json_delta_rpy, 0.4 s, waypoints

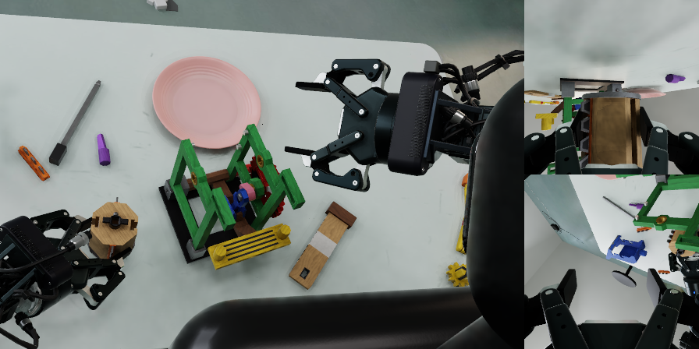R 339 -41 325, 50 59 -63, -84 18 -51, 72. L 298 163 71, 55 -67 -50, 79 61 5, 61. Camera 3 203 857, 42 -30 -85, -15 -95 27

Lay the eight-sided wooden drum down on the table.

{"right": {"position": {"x": 0.1, "y": 0.1, "z": -0.2}, "grip": 0.83}, "left": {"position": {"x": -15.2, "y": -1.0, "z": -24.9}, "rotation": {"roll": -1.9, "pitch": 1.8, "yaw": 3.0}, "grip": 0.52}}
